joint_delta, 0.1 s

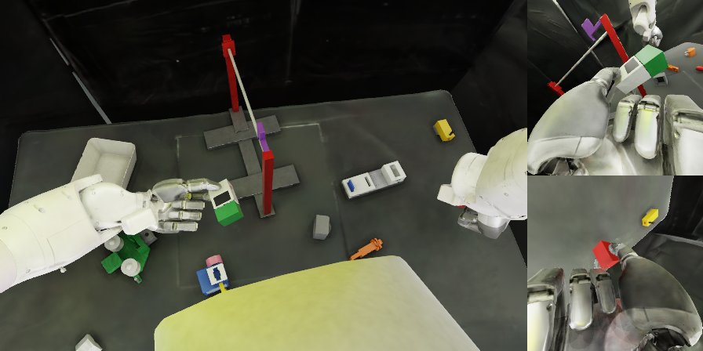R joints 128 -18 -107 100 107 -32 -8, 367 -462 77, 50 1 -87, 80 38 46, 25, tips -49 -79 198, -46 -112 198, -27 -77 97, -7 -79 92, 11 -86 82. L joints 100 -40 -50 79 54 33 -29, 432 73 179, -12 -95 27, -16 -25 -95, 25, tips -47 76 195, -48 112 195, -27 78 98, -5 80 94, 13 86 84. Camera 171 32 800, 41 -7 -91, -17 -99 0

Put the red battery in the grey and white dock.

R513483509491521501470475r500500500 L500500500500500500500475t500500500i500500500r500500500
